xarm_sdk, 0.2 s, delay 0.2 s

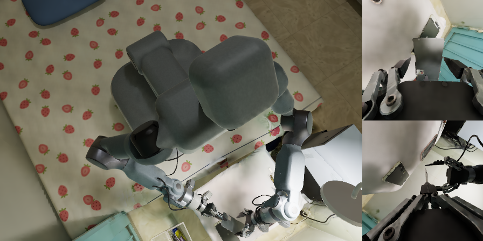R 420 -126 351, 86 44 -25, -8 61 79, 2. L 475 -96 339, 7 -61 -79, 51 -66 55, 84. Camera 124 -184 1516, -19 12 -98, 54 84 0
right.set_servo_cartesian([419.8, -125.6, 351.3, 107.7, 33.8, 127.3])
right.set_gripper_position(15)
left.set_servo_cartesian([475.3, -95.7, 339.4, 145.1, 15.1, 27.0])
left.set_gripper_position(708)

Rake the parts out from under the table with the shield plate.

right.set_servo_cartesian([419.6, -127.0, 348.8, 108.1, 33.8, 127.4])
right.set_gripper_position(0)
left.set_servo_cartesian([475.3, -95.8, 339.6, 145.1, 15.1, 27.1])
left.set_gripper_position(774)
